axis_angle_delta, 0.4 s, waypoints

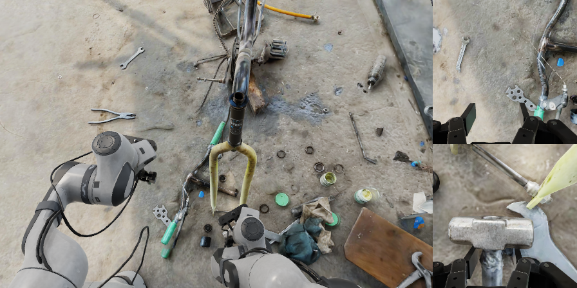R 263 -88 24, 1 3 -100, 62 -78 -2, 49. L 379 291 261, 1 0 -100, -4 -100 0, 61. Camera 163 -11 1253, 37 6 -93, 16 -99 0

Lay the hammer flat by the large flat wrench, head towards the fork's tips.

right position: -0.6 -0.3 5.0; rotation: -0.55 0.80 -0.25 1.1; gripper: 4.9
left position: 0.0 0.0 0.0; gripper: 6.1
